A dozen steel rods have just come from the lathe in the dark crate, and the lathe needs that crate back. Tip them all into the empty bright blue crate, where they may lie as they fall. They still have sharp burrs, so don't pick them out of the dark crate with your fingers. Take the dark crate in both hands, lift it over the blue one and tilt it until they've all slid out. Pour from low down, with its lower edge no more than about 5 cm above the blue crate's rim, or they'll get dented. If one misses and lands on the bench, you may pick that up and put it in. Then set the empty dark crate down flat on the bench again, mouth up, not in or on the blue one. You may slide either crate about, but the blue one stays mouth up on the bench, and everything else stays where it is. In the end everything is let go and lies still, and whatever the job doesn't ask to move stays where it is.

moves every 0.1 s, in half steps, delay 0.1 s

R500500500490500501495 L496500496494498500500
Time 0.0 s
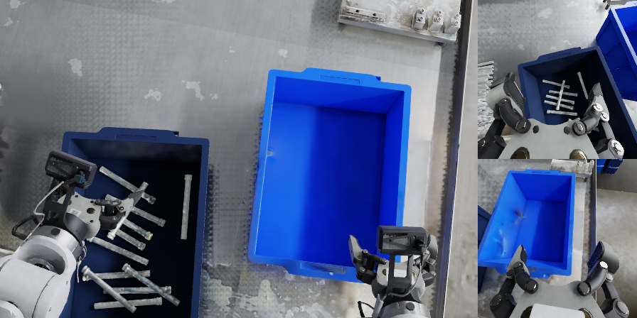C577 R562753277504556583600500496121e588763171 L444750301527556578595500467121e380761210

R500500502478500502500 L491502491488496503495
R498494506472500502490e575402556 L485498489484496503489e464456531
R499492508468502501493e604346552 L483498487480496504490e443432537
R517490507461504493487 L475500486479494508487
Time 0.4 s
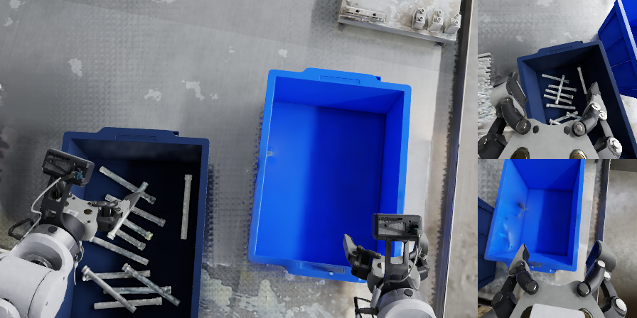C577 R559754276500573569600503497111e595749180 L441750298524566571595497470111e375753215

R511488507457502495491 L477502484477494508491
R503484510459502495486 L475502484477494508487e440388529
R497484510458504497490 L471502486477494508491e454394522
R483482511458504497486 L471504486477492510486
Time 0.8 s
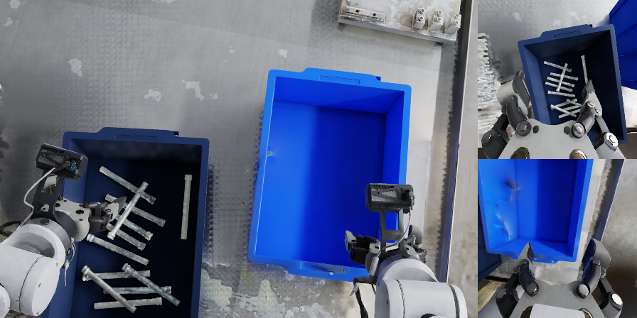C577 R557755276499592540600503496095e603719192 L437752294518579558597496475095e364735221

R473484514460502497490 L473504486477492508490
R449490512460502497486 L475506484474494506486
R429498510458502497490 L473506484474492506491e487424509
R402504508466500497486 L473506484477492508487
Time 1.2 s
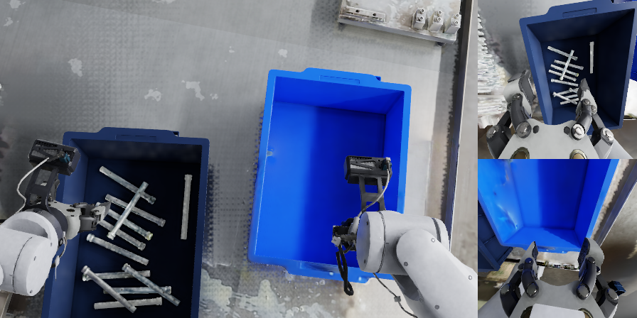C577 R546755276498600508600503494078e592698207 L432754289512590542598496481078e360720223

R386508509472500496490 L473506486477492508491
R376514502482498497486 L475510484474492506486
R378516502494498496490 L473510486474492506490
R371520496496498500490 L475512484474492506490
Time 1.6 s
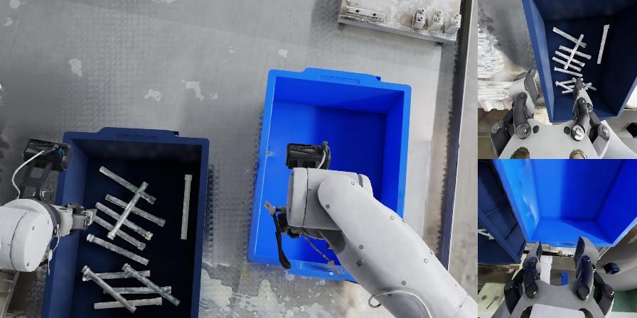C577 R522757277499600495600500493061e573689221 L427757286506597524599497486062e360708225

R369520494498498500495e409492539 L475512484476492506495
R373520494e408488531 L475514484476494506500
R387518497 L477514486476494506500
R401516496 L481512487480494506500
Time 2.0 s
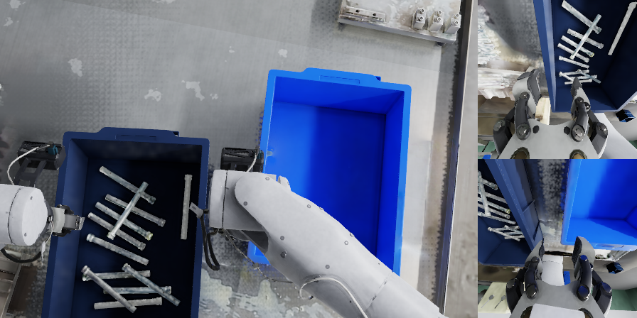C577 R498761277499600495600500493057e556689228 L423760282502600506600498492057e361700227

R409514493 L483510489484496505500
R436512497 L487510491488496505500
R454508500 L490508495490496503500
R478504502 L496504496494498500500
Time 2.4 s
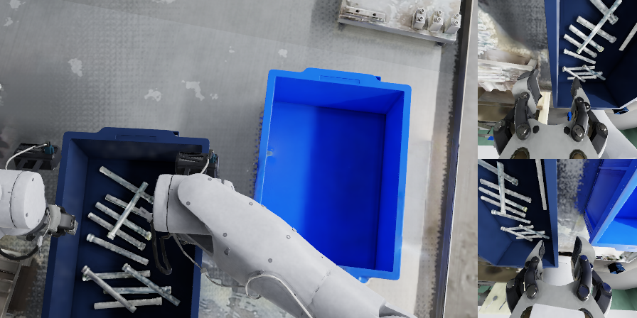C577 R483763275499600494600501494057e544688230 L420763280500600496600500495057e362695228

R494500500
hold
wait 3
R498516502 L502516500
R494534502 L504532502
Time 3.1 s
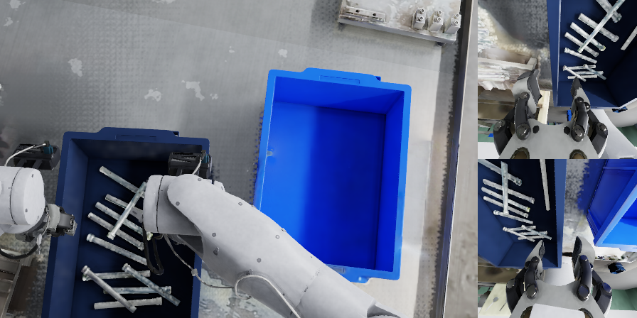C577 R482764276499600495600500494057e542689231 L420763280500600496600500495057e363695229

R494552498 L504550498
R496562498 L504560496e507500509
R498564496498498500493 L502564496498500502493e509498511
R498564496498498500493e493522507 L498560498498502502493
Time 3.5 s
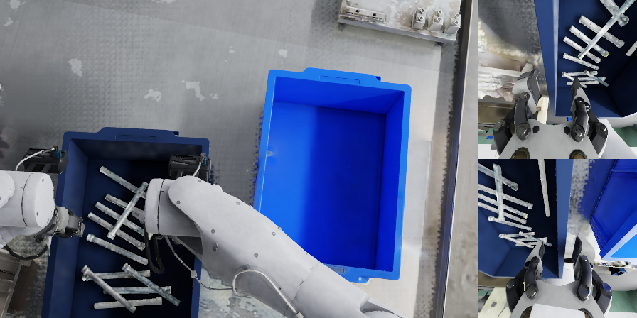C577 R481774276499600495600500494054e541694232 L421774280499600496600501495055e364696230

R498556496498500500490e490514503 L500552498498500500490
R502546498500500498493 L498546494498500500494
R500532498500500500494 L498534496500500500494
R500524496 L500526496
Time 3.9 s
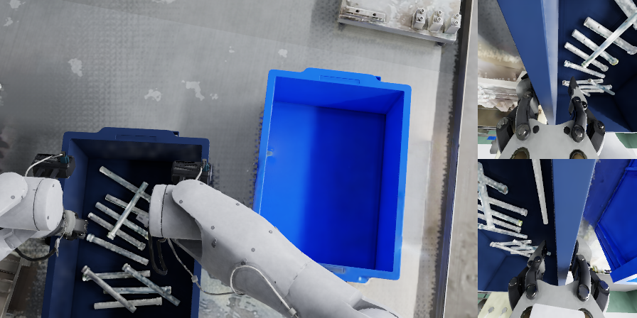C577 R481784276499600495600500494044e540697233 L421783280499600496600500495045e365698232

R500514498498500500460 L500514498498500500460
R500506498498500500460e494494498 L500504498498500500460e504492504
R500502500500498500470e496490498 L500502500500500500472
R500500502502498500490 L498500502502500502492
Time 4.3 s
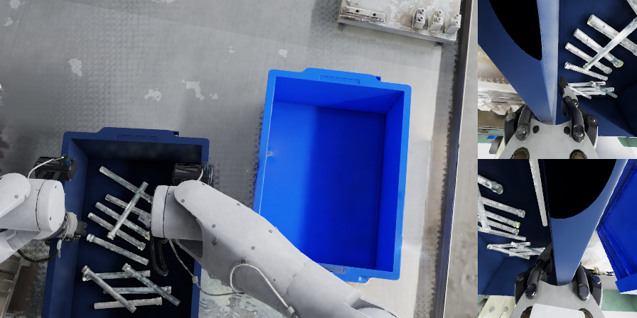C577 R481786276499600494600501494006e539698233 L420785280499600495600501495004e365698232

R498500500500500500494
R498498500500500500494
R498498500500500500494
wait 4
R502482500 L506480502
R506464500 L510462501
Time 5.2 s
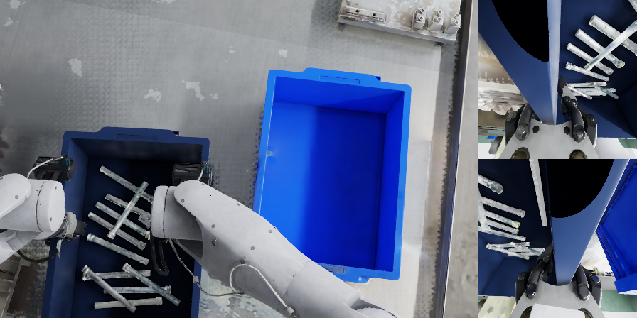C577 R481785276499600494600500494006e539696233 L420784280498600495600501495004e365697232

R513440507 L517440509
R517428513504500500494 L521426514504502498497
R526412524508502501494 L528410526508502497497
R532404530508502501494e508428473 L535400533508502497497
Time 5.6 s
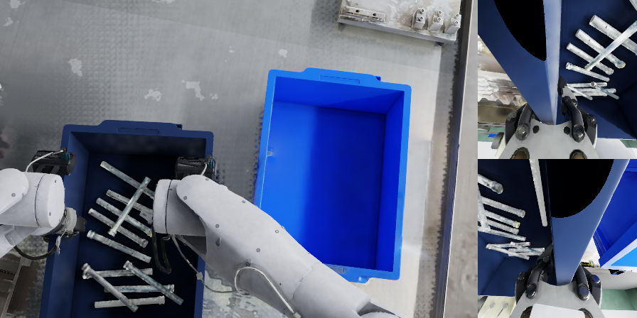C577 R485772277499600495600500494006e541688230 L424772281499600496600501495005e367692233

R541400541512502499495e506426469 L548398546512502499497e538440519
R552400550516504497495 L555398556514502499497e546434522
R556408554516504499495 L559402561518504499497
R561416555518504499495 L567410563518504497496
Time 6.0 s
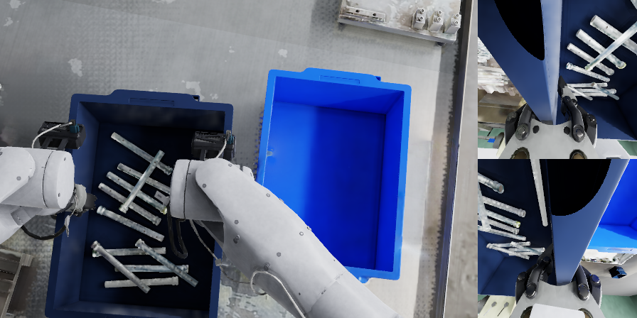C577 R494753286500600503600500492005e544677225 L433753291499600505600502493005e375683237

R569424559522504498495 L573418564522504496496
R573428558522504498495 L580422566524504496496
R579436558524504498495e530464472 L585428565524506496496e568452517
R583440558526506498495e536468469 L589434565526506496496e569454515
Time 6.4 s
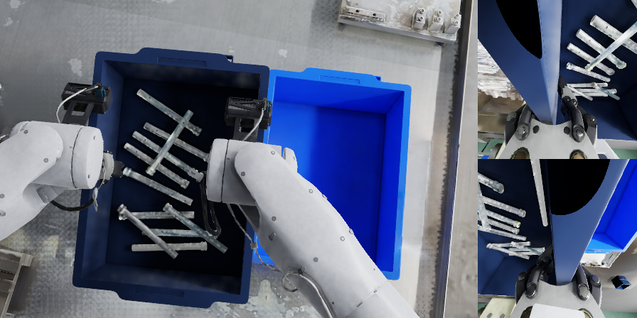C577 R509739298502598519599500489005e551671221 L448740305501598520599501490005e387676242

R587446553528506498496 L591438563530504496496
R591452553530504498496 L595444561530506494496
R594458551530504498496 L601452558530506494496
R596462548532506495496 L603456556532506493496
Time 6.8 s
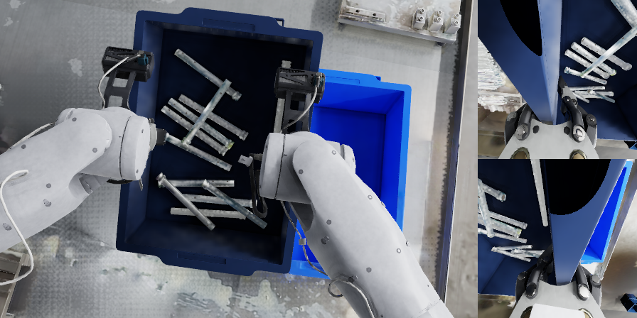C577 R527730309505592539599501486005e560667215 L467730319504591540599501487005e400672246

R598466546532506495496 L605462554532506493496
R600468544534504495496 L606462552532506493496
R602470544536504495496 L610464551534508493496
R604472542534506495496 L610468549535508491496
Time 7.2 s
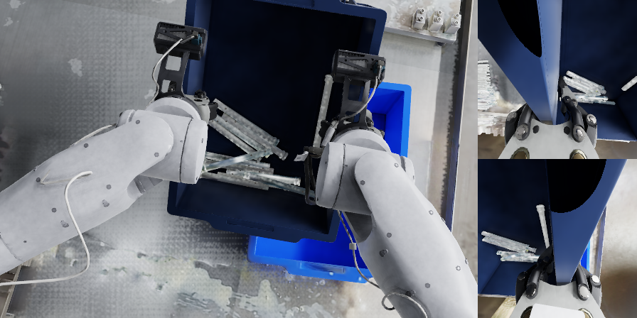C577 R547723319510579560598500483005e572669210 L487723331509579561599501484005e414674251

R602476540534506493496 L608472548535506491496
R602478540536504493496e563540479 L608474546536506493496
R591484535532504495496e559544481 L597478538532506493496
R581488532528504498496 L587482535528506494496
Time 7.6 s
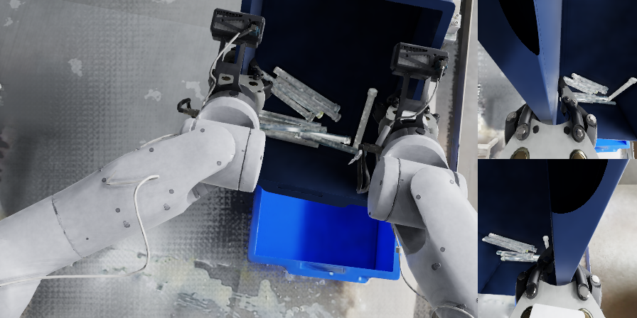C577 R567719328516562577598500480005e583674206 L507719341515561578598500481005e427680253

R564488527524504496495 L570484528524506494496
R554486522520502496495 L560484523520504494496
R539490517516502497495 L545488516514504497496
R529490512512502499495 L535488511512502497496
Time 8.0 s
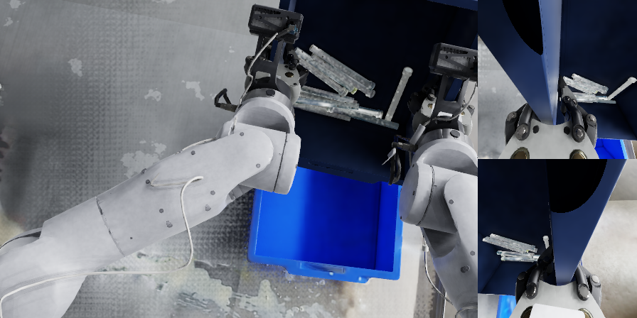C577 R578718332519550584597500478005e588679204 L518717347518549585598500479005e436685254

R513490507506500500495 L518490505506502498496
R504490504 L510490499
R500490504 L506488498
R500490504 L506488498
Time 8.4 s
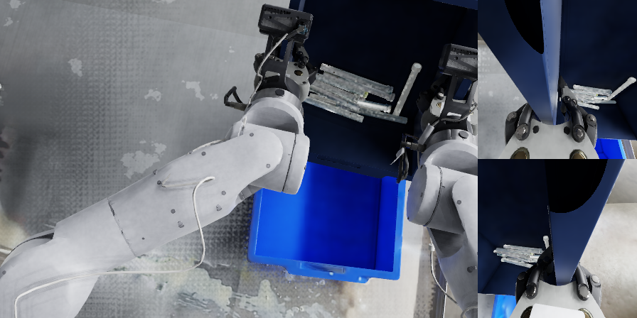C577 R580718333520549585597500477005e589680203 L520717347519548586598500479005e439687254

R500490504 L506488498
R500490504 L506488498
R500490502 L506488498
R500490502 L506488498
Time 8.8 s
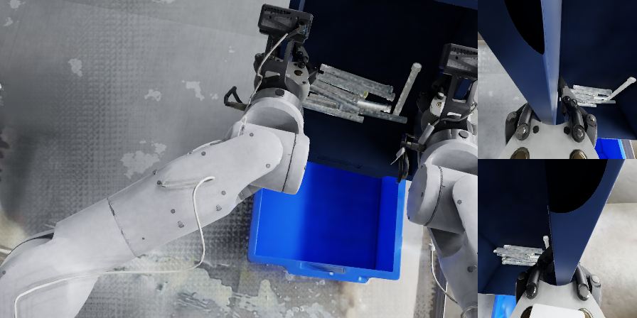C577 R580718333520549585597500477005e589680203 L520717347519548586598500479005e439687254

R500490502 L506488498
R500490502 L506488500
R500490504 L506488500
R500490504 L504488498
R498490502 L504490498
R500490502 L504490498
R500490502 L506490500
R500490502 L506490500
R498490504510500497495 L504490502510500497497
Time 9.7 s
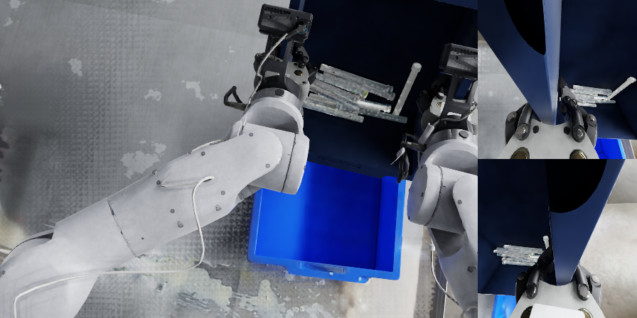C577 R580718333520549585597500477005e590681203 L520717347519548586598500478005e438687254

R496490506518500497495 L502490504518502497497
R494498506524500496495 L502498506524504496496
R494500506528500494495 L500500506528502494497
R492504505530500494495 L500506504529502492497
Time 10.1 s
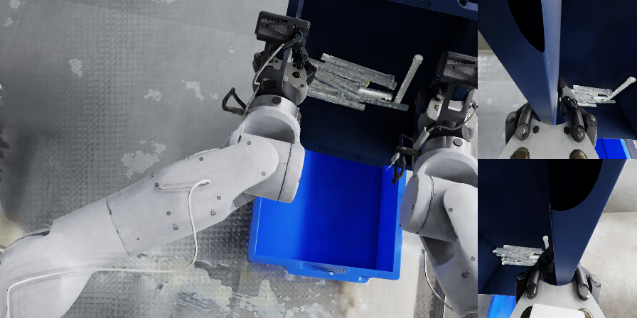C577 R580717334522533592597500477005e592685203 L520716349521532593598500478005e435692256

R492508503532500493495 L498510502531504491496
R490512497532500493495 L498512498530504494496
R490512495530500494495 L498514494528502494497
R491502491526500494495 L497506488526502494497
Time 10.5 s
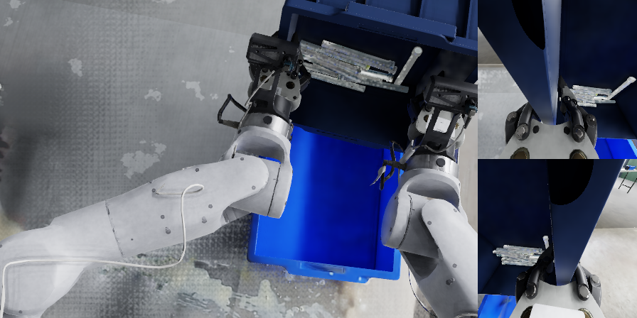C577 R578719334524510597597500476005e595692203 L519717349523509597597500477005e431701258

R491496487522500496495 L497500484522502494497
R491490483522500496495 L496492480522502494497
R490486481522500496495 L498488478524500496497
R492484481522498496495 L498484476524500496496
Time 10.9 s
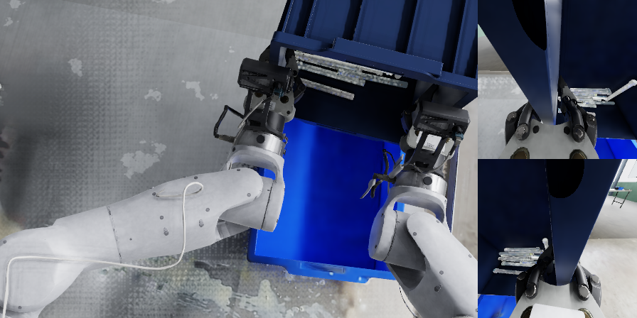C577 R577719331525495597597499475005e597699203 L517718346522494597597498477005e429704258

R492486479522498496495 L498486476524502498496
R492488477522500496495 L498488474522502498496
R490492475522500496495 L496496472522502496496
R490490473522498494495 L498494470522502496496
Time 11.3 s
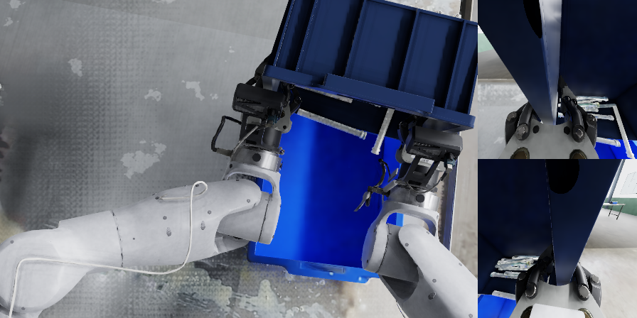C577 R575717326524480595597500475005e598704202 L516716341522478595597499477005e429704258

R490494473520498494495 L495498468522502496496
R492496473520500496495 L495500468522502496496
R492500473522500496496 L496504470522502496496
R492504477518500497496 L498508472518502497496
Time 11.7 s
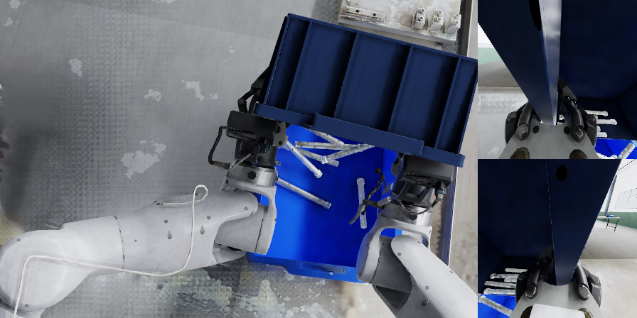C577 R574716320523464591597500476005e599709201 L514715335522463590597499476005e429708258

R494504480514500497496 L498510476514500497496
R497500490508498499496 L501506486508500499496e506504500
L504506494
L504502498
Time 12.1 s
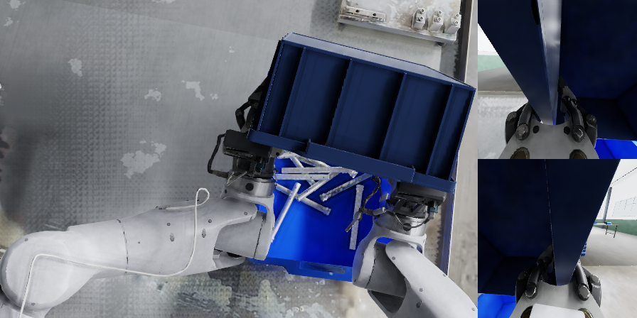C577 R573717318522459588597500476005e599712201 L514716333521457588597499477005e429711258

R498496500 L504502498
R498496500 L504502496
R498496500 L504502496
R500496500 L504502498
L504502498
R498496500
R498496500
R498496500
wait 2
R501494512492500503496 L503498510490502503496
R502490526482500505496 L506496524482502505496
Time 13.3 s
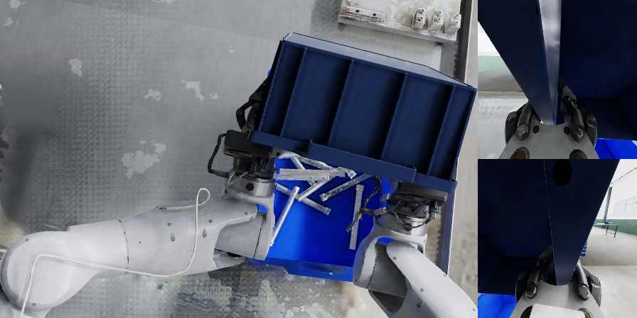C577 R573718319522462590597500476005e599711201 L514716334521460589597499476005e430709258

R507482536478500506496 L511488531476500506497
R509482539474500506496 L513488537472500506497
R512484545466500507496 L515490543467502509496e521416488
R514486549463500509496 L518492547463502509496e529410482
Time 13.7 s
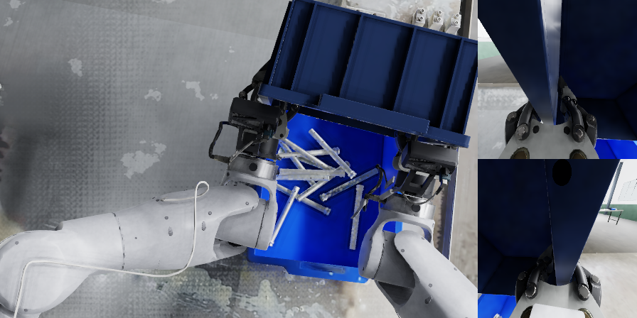C577 R575718327523484596597500476005e598703202 L516716342523482596597499476005e431698257

R516486545463500509496 L519488541461500511497
R513490539459500509496 L517494537459500511497
R512484521459502509496 L516488519457500509497
R509474507459502509496 L512478505459500509497
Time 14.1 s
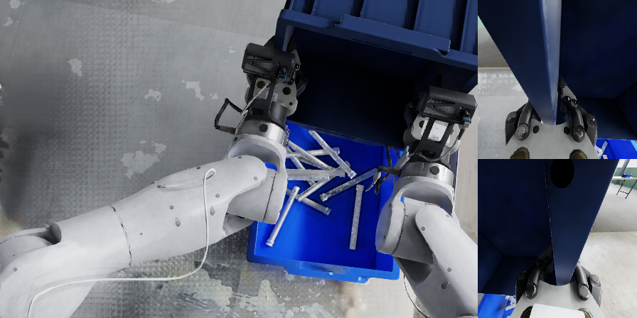C577 R578719334523518595597501476005e595691203 L518717349523516596597500477005e437683253

R510478497459500509496 L513480493459502509496
R509488491459500509496 L513488487457502509496
R468498480459500509496 L472498472459500509496
R428502472460498507496 L428502458461496509496
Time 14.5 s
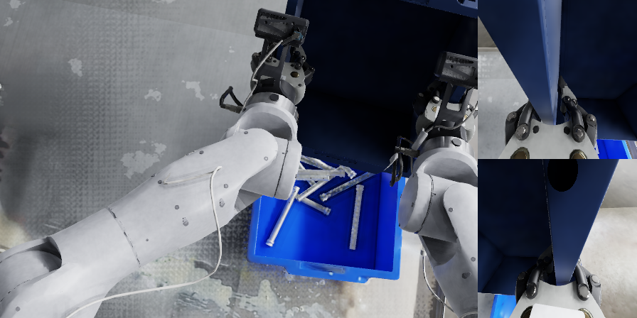C577 R576718331520550584597501476005e589680204 L517717346520548586597500477005e438672247

R397510464462494507496e454466524 L400510450459496509496
R389512463462494507496e450474528 L391512446460496507496
R383516461462494507496 L385516443460494505496
R385520461462494507496 L387516441460494505496
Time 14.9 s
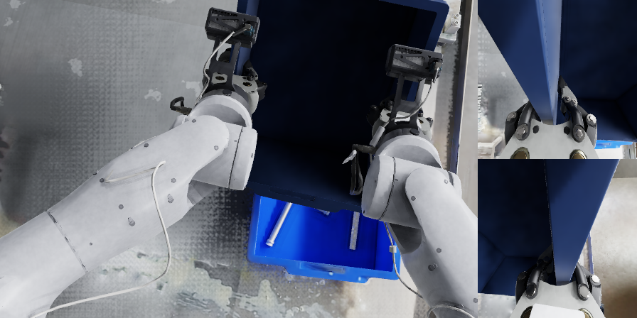C577 R554722322513574566598501480005e578673209 L494721336513572568598501481005e426663243

R388524457464494505496 L389520439462494505496
R390526457464494505496 L393522438462494505496
R392532452464494505496 L394526434462494505496
R394536450466494505496 L396528432464494503496
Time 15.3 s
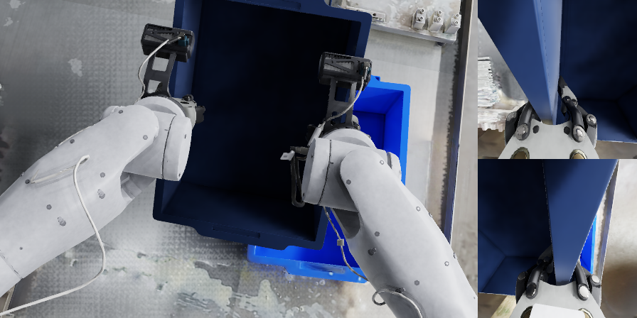C577 R531727312506590544599501484004e565670215 L471727323506589546599502485005e411658239

R397546446468494503496 L400538428466494503496e422506484
R401552444468494503496 L404542425468494503496e423512486
R407560439468494503496 L410550423468494501496
R411564439470494502496 L414554423470494500496
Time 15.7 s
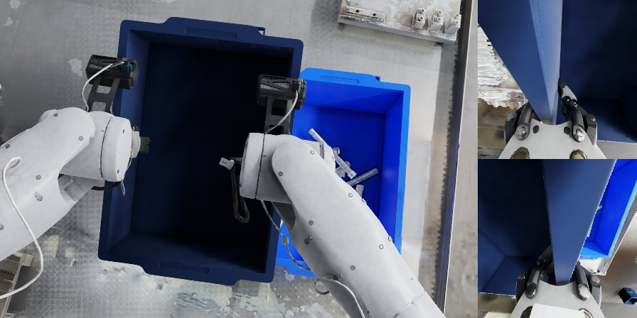C577 R511736300502597523599501488004e553671220 L450737308501597524599502489005e398659236

R417574436474494502496 L420562422472494500496
R420580434476494502496 L424568422474494500496
R429590435476496500496 L430580423476494500496e431540487
R433598437478496500496e462532521 L436586427480496498496e431548491
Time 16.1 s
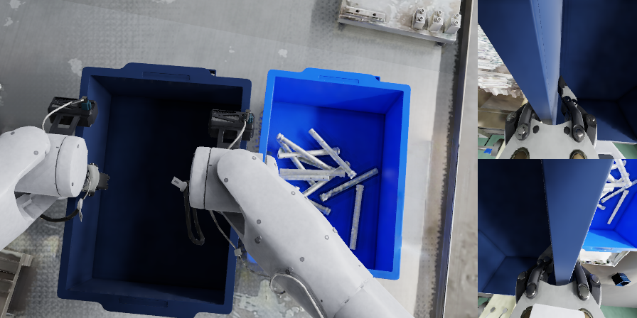C577 R494750287499600506600501492004e546677225 L434751293498600508600502493005e386663232

R445606442482496499496e468538521 L449594434482496497496
R456608449486496499496 L457598443486496497496
R467602461490498499496 L468592456490498497496
R473596468492498499496 L475584466490498499496
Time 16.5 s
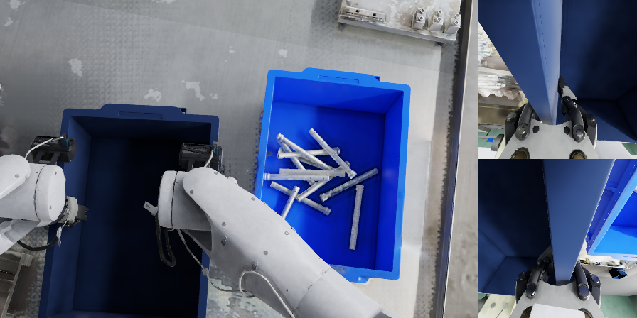C577 R484770279499600498600501494004e540685229 L423771283498600499600502494005e376672232

R482580479494500498496 L484568479494498498496
R489570485 L491558485e485540511
R495552490e480518506 L495540492e487532507
R499538492e480506502 L502526494
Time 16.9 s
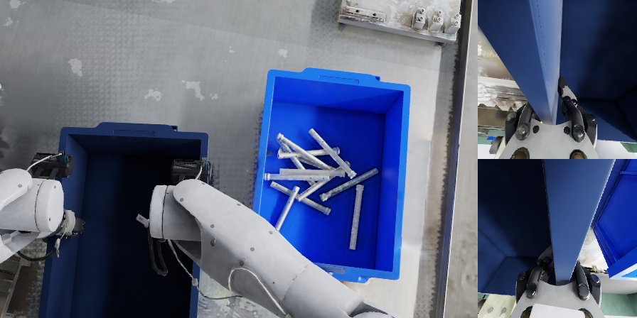C577 R480782276498600496600502494004e538692232 L420783280498600497600502495005e374678234

R504520498 L506510500
R506510498 L508500499
R506508496 L508498497
R506508496 L508498497
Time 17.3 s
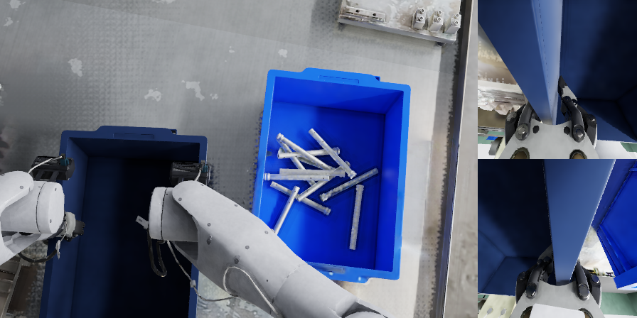C577 R480784276499600496600501494004e536692232 L420785280498600497600502495005e374679234

R506508496 L508498497
R506508498 L508498497
R506508498 L508498497
R506508496 L508498497
R506508496 L508498497
R506508496 L508498497
R506508496 L508498497
R506508498 L508498497
R506508498 L508498497
R506508496498500498540 L508498497498500496540
R506508496498500498540 L508498497498500496540
R506506496498500500534 L502498498498498498534
R506506498498502500515 L498500498498498500514
R504504500
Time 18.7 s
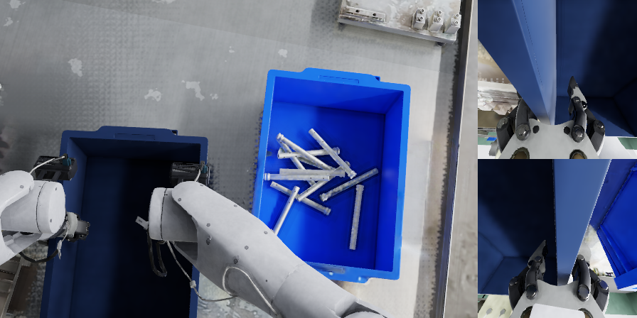C577 R480784276499600495600501494046e536692232 L421784280499600497600501495047e374679234

R504502500
hold
hold
R502478500 L498478500
R504456500 L496456500
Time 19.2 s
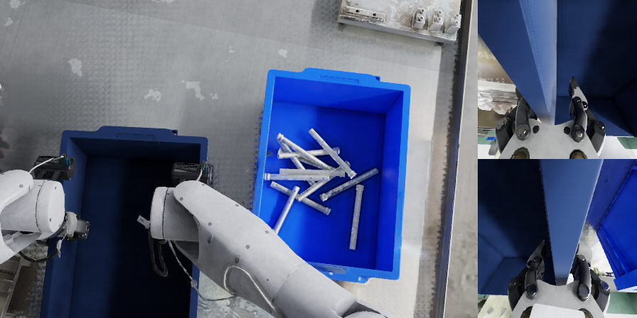C577 R481784275499600494600501494047e536690231 L421783279499600495600501495048e373678233

R504430504502500500505 L496432506502500500505
R502416502502500500505 L494420504502500500505
R502412504502500500505 L494416506504500500505
R504416506 L494418506
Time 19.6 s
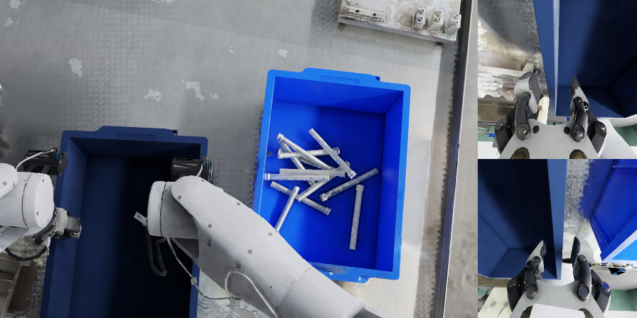C577 R482769275499600493600500494052e537683228 L420768280499600495600500495053e372674229

R504428506 L496430504e490486477
R502440506e488456477 L496442506e495488482
R500466506e489472485 L500470504
R505488508 L500488504
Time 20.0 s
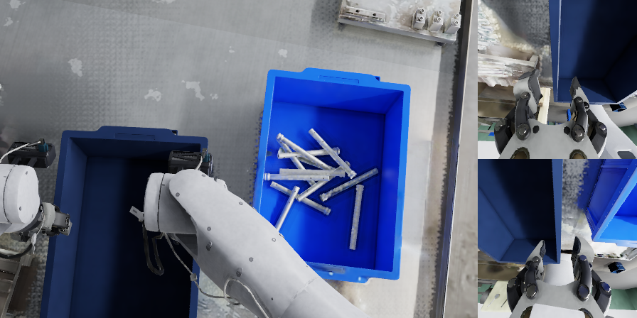C577 R482758276499600495600501494053e536676225 L419757280499600496600500495054e371671225

hold
hold
hold
hold
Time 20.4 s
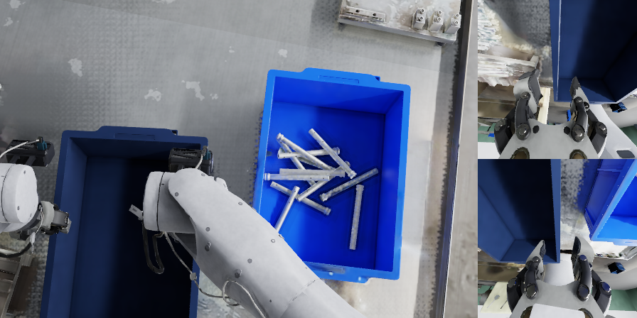C577 R483758276499600495600501494053e535675225 L419757280499600496600500495054e371671225

hold
hold
hold
hold
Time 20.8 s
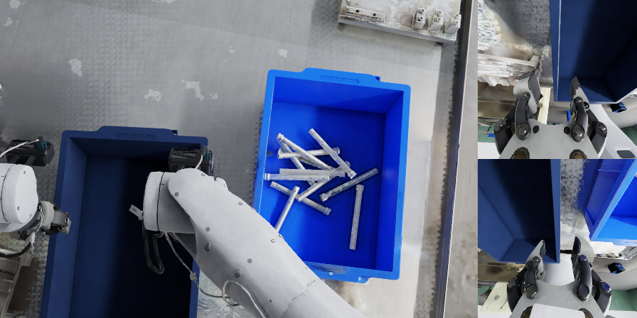C577 R483758276499600495600501494053e535675225 L419757280499600496600500495054e371671225

hold
hold
hold
hold
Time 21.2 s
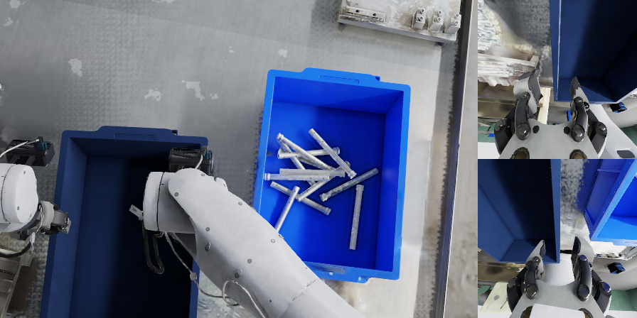C577 R483758276499600495600501494053e535675225 L419757280499600496600500495054e371671225

done
